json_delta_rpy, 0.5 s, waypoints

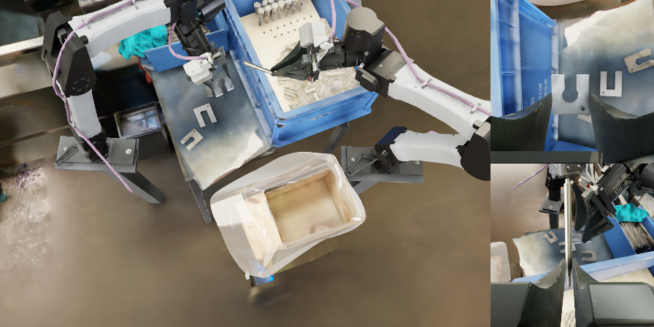R 134 -80 252, -13 98 -13, 98 14 12, 8. L 151 58 163, -57 -47 -68, -41 87 -26, 50. Camera -294 -30 1024, 26 1 -97, 4 -100 0

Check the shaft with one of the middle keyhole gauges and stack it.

{"right": {"position": {"x": 0.0, "y": 0.0, "z": 0.1}, "rotation": {"roll": 0.1, "pitch": -0.1, "yaw": 0.0}, "grip": 0.00}, "left": {"position": {"x": -14.7, "y": 38.9, "z": -86.7}, "rotation": {"roll": 13.0, "pitch": 0.6, "yaw": 1.3}, "grip": 0.08}}
